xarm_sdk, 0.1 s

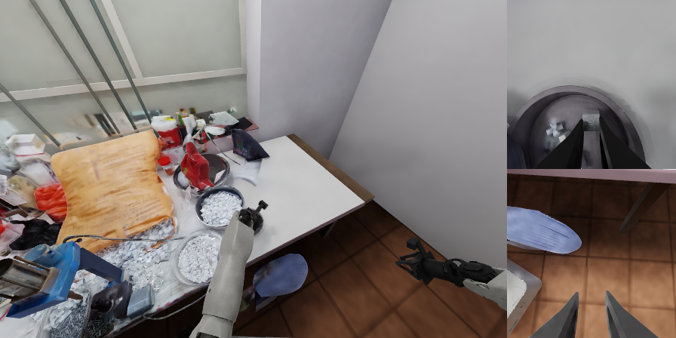R 400 -533 110, 47 27 -84, 50 -86 1, 30. L 616 57 44, 47 -28 -84, -66 -74 -13, 17. Base. Camera 159 58 833, 74 2 -67, 2 -100 -1
right.set_servo_cartesian([399.8, -532.7, 110.3, 179.6, -33.0, 30.5])
right.set_gripper_position(279)
left.set_servo_cartesian([616.0, 57.3, 44.5, -171.3, -32.1, -46.7])
left.set_gripper_position(158)
base.move(0.0, 0.0, 0.0)

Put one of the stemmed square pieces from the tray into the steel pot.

right.set_servo_cartesian([399.9, -532.9, 110.5, 179.4, -33.1, 30.6])
right.set_gripper_position(284)
left.set_servo_cartesian([615.7, 59.4, 38.4, -171.3, -31.9, -46.6])
left.set_gripper_position(0)
base.move(-0.2, 0.2, 0.0)
